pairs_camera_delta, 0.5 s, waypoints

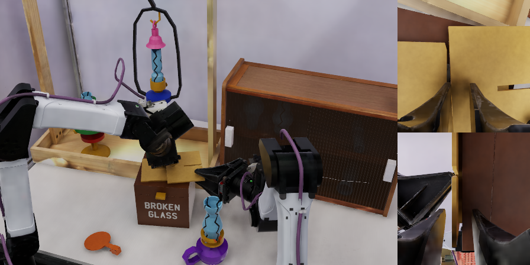R 7 110 1173, -76 -36 55, 0 84 55, 26. L -80 75 1187, 7 13 99, 98 -21 -5, 17. Camera 884, 0 -83 -55

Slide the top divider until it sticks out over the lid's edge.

R: position x=+3 y=-6 z=+4 rotation rx=+0.1 ry=-1.3 rz=-0.9 grip=-1 | L: grip=-1
